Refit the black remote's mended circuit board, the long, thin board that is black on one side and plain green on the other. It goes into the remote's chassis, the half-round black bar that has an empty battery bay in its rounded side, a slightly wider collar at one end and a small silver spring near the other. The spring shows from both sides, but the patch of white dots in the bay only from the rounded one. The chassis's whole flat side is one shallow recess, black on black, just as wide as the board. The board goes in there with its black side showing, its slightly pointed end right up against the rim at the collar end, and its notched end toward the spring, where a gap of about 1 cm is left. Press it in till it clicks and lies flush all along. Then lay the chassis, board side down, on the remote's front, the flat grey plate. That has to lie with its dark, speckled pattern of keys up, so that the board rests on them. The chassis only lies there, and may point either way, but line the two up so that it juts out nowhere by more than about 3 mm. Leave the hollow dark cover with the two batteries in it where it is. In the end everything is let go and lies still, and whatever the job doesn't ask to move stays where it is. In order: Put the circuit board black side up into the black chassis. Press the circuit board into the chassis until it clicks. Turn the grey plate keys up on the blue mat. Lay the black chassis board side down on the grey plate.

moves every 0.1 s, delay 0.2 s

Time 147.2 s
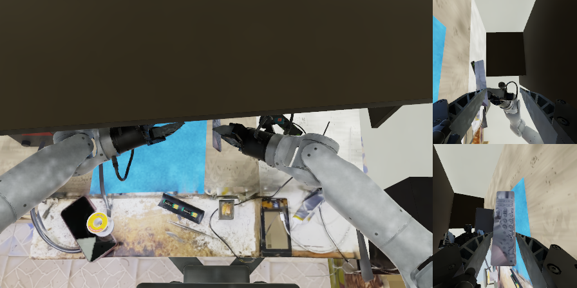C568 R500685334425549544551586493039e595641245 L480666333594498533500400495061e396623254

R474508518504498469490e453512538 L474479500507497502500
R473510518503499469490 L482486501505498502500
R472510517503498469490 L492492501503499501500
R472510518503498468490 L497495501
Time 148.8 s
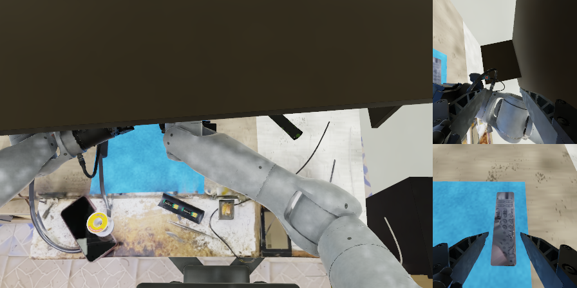C568 R482708349500586550600500499056e548643273 L465655334592497539505402481061e388613247

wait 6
R500492500
R500484500
R507478502500497501500
R515475503500495501500
R536484505501491500500
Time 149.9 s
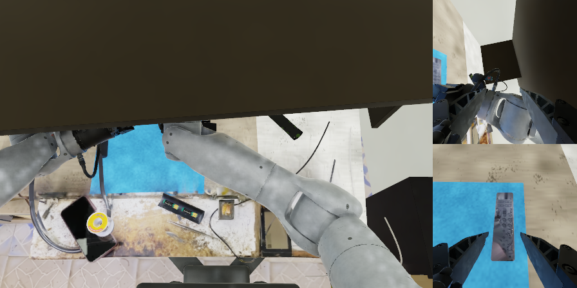C568 R483705348500587549600500500056e550643273 L465655334592497539505402481061e388613247

R550493504501486500500
R564500504501485499500e565493487
R565500504501485499500e564486485
R565502502500485499500
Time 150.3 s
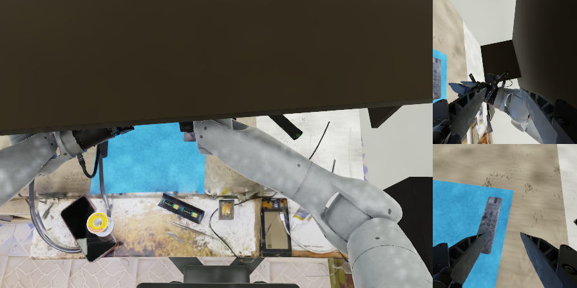C568 R496699349491587549598501518056e566641272 L465655334592497539505402481061e388613247

R566500503500485499500
R567498504500485498500
R566498504501485498500
R565498504501485498500
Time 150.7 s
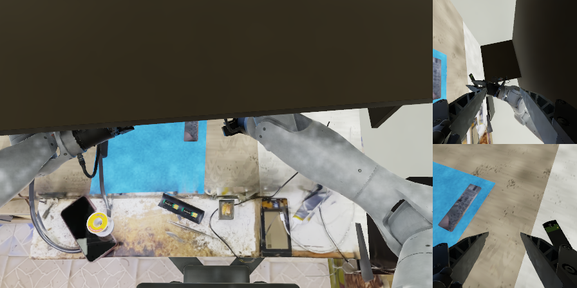C568 R519700349478587545591502542056e589633267 L465655334592497539504402481061e388613247

R567499504501485498500
R556501505501489498496
R545505505500492498500e508495491
R523509503500495500500e500508493
